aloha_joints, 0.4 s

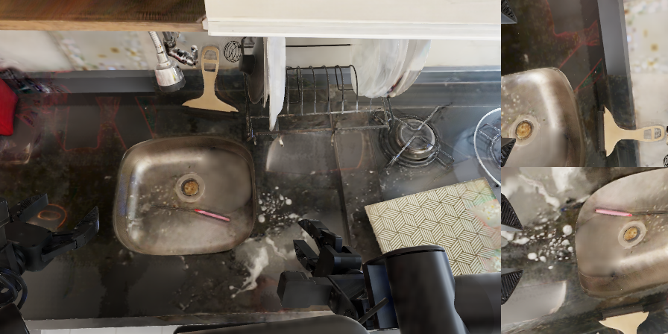R joints -56 -65 88 -158 -54 73 -41, 304 -122 114, 64 26 -72, 77 -19 61, 38. L joints 20 8 29 -152 -14 70 -57, 367 330 163, 76 -24 -60, -28 -96 4, 103. Camera 144 8 845, 39 -3 -92, -2 -100 2
[0.355, 0.140, 0.502, -2.654, -0.240, 1.217, -0.995, 1.00, -0.977, -1.132, 1.531, -2.765, -0.935, 1.281, -0.717, 0.37]

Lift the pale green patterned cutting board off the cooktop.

[0.355, 0.140, 0.502, -2.654, -0.240, 1.217, -0.995, 1.00, -1.019, -1.400, 1.837, -2.905, -0.473, 1.169, -0.588, 0.37]
